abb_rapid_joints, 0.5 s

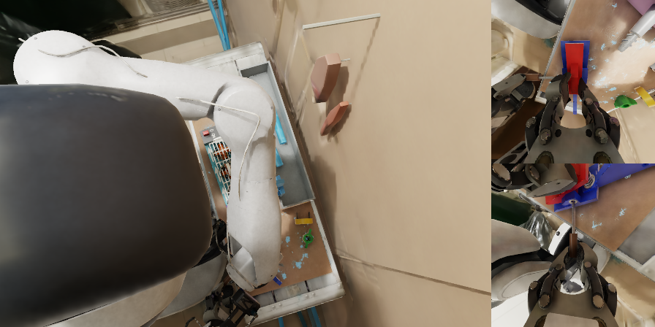R joints -21 -6 -51 -121 -17 -3 -13, 120 -186 21, 26 69 -68, 46 -71 -54, 14. L joints -1 -108 32 -82 155 -37 49, 208 -120 46, -5 1 -100, 84 55 -3, 12. Camera 216 -62 1056, 5 18 -98, 97 -25 0
T_ROB_R: MoveAbsJ [-21.0,-6.4,-50.7,-120.8,-17.1,-2.9,-12.7], vmax, fine, tool0;
T_ROB_R: g_MoveTo 13.7;
T_ROB_L: MoveAbsJ [-1.0,-108.3,31.8,-81.7,155.1,-36.6,49.3], vmax, fine, tool0;
T_ROB_L: g_MoveTo 12.4;

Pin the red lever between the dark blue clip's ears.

T_ROB_R: MoveAbsJ [-20.9,-7.1,-50.4,-120.8,-16.3,-2.6,-12.4], vmax, fine, tool0;
T_ROB_R: g_MoveTo 0.0;
T_ROB_L: MoveAbsJ [-1.1,-108.3,31.8,-81.9,155.1,-36.6,49.3], vmax, fine, tool0;
T_ROB_L: g_MoveTo 0.0;
